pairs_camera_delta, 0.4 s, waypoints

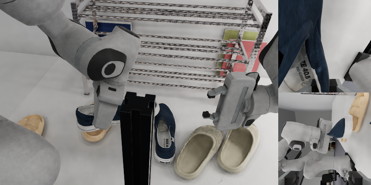R 200 36 696, -99 9 -12, 0 77 64, 66. L -131 80 736, -37 83 41, 16 49 -85, 11. Camera 704, 0 -77 -64

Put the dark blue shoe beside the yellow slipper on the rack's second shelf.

R: position x=+0 y=+0 z=+0 grip=-1 | L: position x=+46 y=-68 z=-13 rotation rx=+0.1 ry=+23.0 rz=+20.0 grip=-11
